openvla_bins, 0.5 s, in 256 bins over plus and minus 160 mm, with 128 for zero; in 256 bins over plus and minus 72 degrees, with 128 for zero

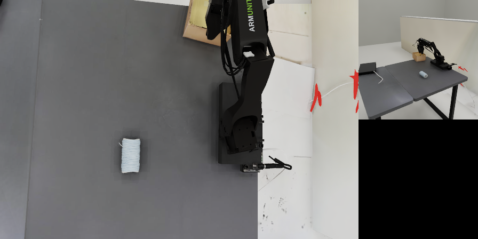R 53 -157 369, -16 12 98, -14 98 -14, 35. Camera 416, 15 -11 -98

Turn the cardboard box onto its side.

125 132 146 129 128 129 121
